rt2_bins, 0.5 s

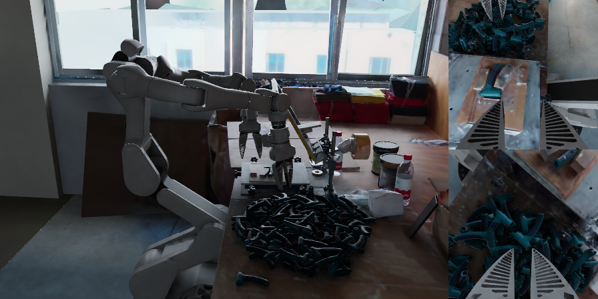R 370 -173 93, 14 -4 -99, 77 64 8, 31. L 224 129 97, 8 -54 -84, -99 -15 0, 73. Base. Camera 291 -1746 809, -10 93 -34, 99 10 0

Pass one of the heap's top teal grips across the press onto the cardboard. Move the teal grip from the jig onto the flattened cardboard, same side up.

0 128 128 128 128 128 128 186 128 128 128 128 128 128 101 148 128 128
